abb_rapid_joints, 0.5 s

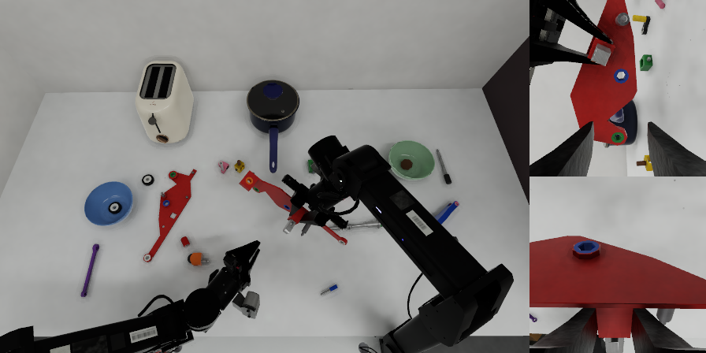R joints 28 99 93 -73 -26 61, 282 -69 137, -11 47 -88, -54 -77 -34, 22. L joints -68 70 16 44 -30 81, 210 26 131, 78 -60 -17, -19 3 -98, 34. Camera 56 -1 805, 44 1 -90, 0 -100 -1
T_ROB_R: MoveAbsJ [27.6,99.3,93.2,-73.3,-25.7,60.9], vmax, fine, tool0;
T_ROB_R: g_MoveTo 22.1;
T_ROB_L: MoveAbsJ [-67.9,69.7,15.6,44.3,-30.2,80.9], vmax, fine, tool0;
T_ROB_L: g_MoveTo 34.4;

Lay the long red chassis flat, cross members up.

T_ROB_R: MoveAbsJ [27.6,99.2,93.2,-73.4,-27.0,61.0], vmax, fine, tool0;
T_ROB_R: g_MoveTo 0.0;
T_ROB_L: MoveAbsJ [-70.3,91.5,31.5,53.0,-38.4,107.8], vmax, fine, tool0;
T_ROB_L: g_MoveTo 33.6;
